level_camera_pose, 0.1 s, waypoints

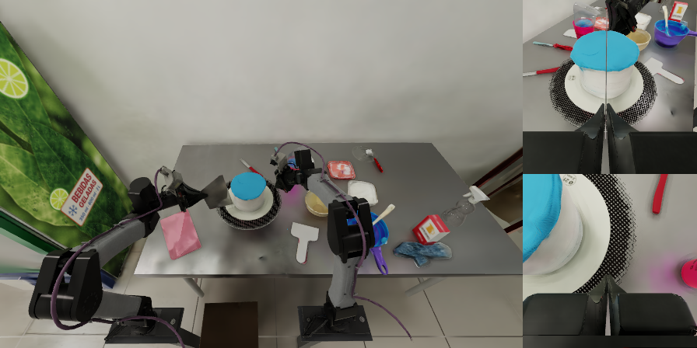R 64 727 592, -68 59 44, 56 2 83, 0. L -213 632 472, 90 4 43, 43 -2 -90, 2. Camera 869, 0 74 67, 100 0 0
R516682398432559544556502583000 L447658368590504543543498410002

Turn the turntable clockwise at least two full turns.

R507683407422555529535501594000 L447658368590505544544498410000
